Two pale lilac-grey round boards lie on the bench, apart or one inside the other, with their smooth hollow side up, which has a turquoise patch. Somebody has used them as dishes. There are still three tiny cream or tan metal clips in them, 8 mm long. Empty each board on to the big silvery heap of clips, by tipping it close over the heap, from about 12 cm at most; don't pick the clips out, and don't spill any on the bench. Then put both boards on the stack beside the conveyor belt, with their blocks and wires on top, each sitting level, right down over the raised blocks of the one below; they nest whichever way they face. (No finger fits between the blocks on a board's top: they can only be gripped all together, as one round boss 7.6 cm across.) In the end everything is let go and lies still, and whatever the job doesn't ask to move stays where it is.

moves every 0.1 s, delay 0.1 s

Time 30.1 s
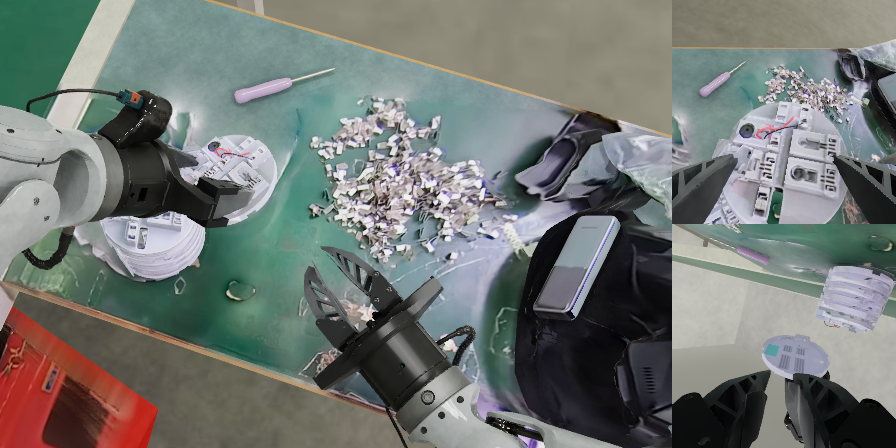C566 R494727342439500579424526441021e593687259 L465725362550577540578481440074e383664276

R509496488 L459514500509500515490
R506498492 L466515499506500510490
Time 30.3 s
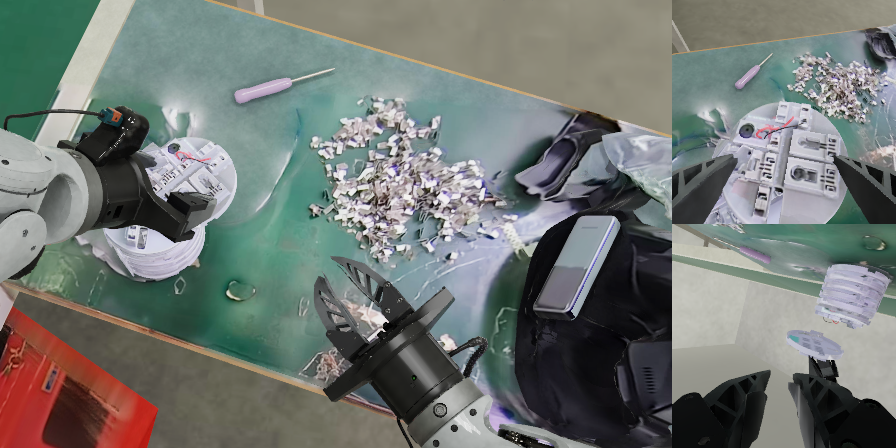C566 R496726339439500579424526441021e595686257 L456728362540579546579495439074e380663272

R503500496 L475517499503500505490
R502501499 L483518499
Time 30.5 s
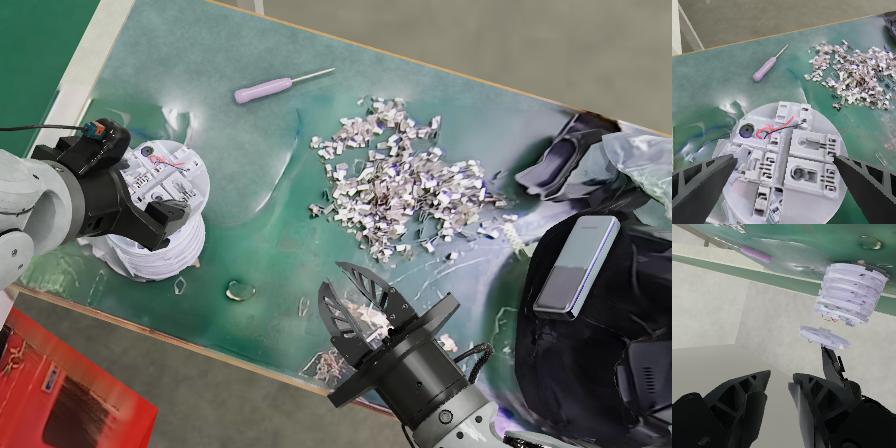C566 R496725338439500579424526441021e596685256 L451731362537579548579500439074e379663270

R502502500 L489516500
R502502500 L492514500
